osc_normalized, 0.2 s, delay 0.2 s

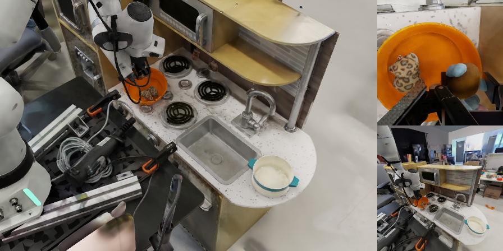R 517 307 174, 6 34 -94, -1 94 34, 47. Camera 7 -624 1136, 40 49 -77, 78 -63 0

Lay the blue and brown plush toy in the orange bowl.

[0.003, 0.000, -0.071, 0.002, 0.002, 0.005, 0.84]
